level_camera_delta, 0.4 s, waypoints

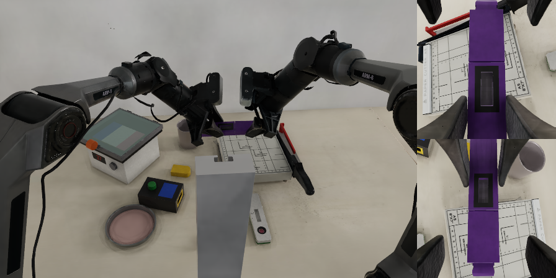R 100 433 624, -42 85 33, 6 -34 94, 70. L 22 463 635, 61 75 25, -4 34 -94, 31. Camera 603, 0 62 79, 100 0 0

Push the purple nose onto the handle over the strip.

R570493449493549514501 L498499504502502504469
